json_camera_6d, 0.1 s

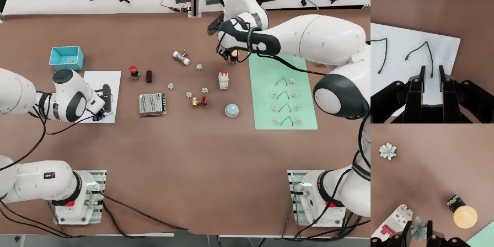R 204 -325 1068, 5 33 94, 67 -71 22, 23. L -405 -47 1080, 3 33 94, 15 93 -33, 23. Camera 1032, -3 -33 -94
{"right": {"position": [0.204, -0.325, 1.068], "rotation": [-0.739, -0.623, 0.256, 0.672, -0.708, 0.217], "gripper": 0.023}, "left": {"position": [-0.405, -0.047, 1.080], "rotation": [0.988, -0.151, 0.025, 0.151, 0.932, -0.329], "gripper": 0.023}}

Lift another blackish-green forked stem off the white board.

{"right": {"position": [0.296, -0.289, 1.082], "rotation": [-0.758, -0.608, 0.237, 0.652, -0.722, 0.232], "gripper": 0.000}, "left": {"position": [-0.405, -0.047, 1.080], "rotation": [0.988, -0.150, 0.024, 0.150, 0.933, -0.327], "gripper": 0.022}}
